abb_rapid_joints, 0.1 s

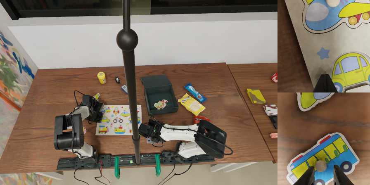R joints 63 72 27 -40 18 62, 127 -116 26, 31 -6 -95, -1 -100 6, 20. L joints 5 87 38 -27 11 21, 274 241 20, 26 -16 -95, -31 -95 8, 0. Camera -199 1 997, 56 -3 -82, -5 -100 0
T_ROB_R: MoveAbsJ [62.7,71.6,27.3,-40.4,17.8,61.6], vmax, fine, tool0;
T_ROB_R: g_MoveTo 20.5;
T_ROB_L: MoveAbsJ [5.0,87.3,38.2,-26.7,10.6,21.0], vmax, fine, tool0;
T_ROB_L: g_MoveTo 0.0;

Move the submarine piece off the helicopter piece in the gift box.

T_ROB_R: MoveAbsJ [52.3,70.9,39.8,-49.2,13.6,51.5], vmax, fine, tool0;
T_ROB_R: g_MoveTo 40.5;
T_ROB_L: MoveAbsJ [5.0,87.8,37.2,-27.3,10.3,21.1], vmax, fine, tool0;
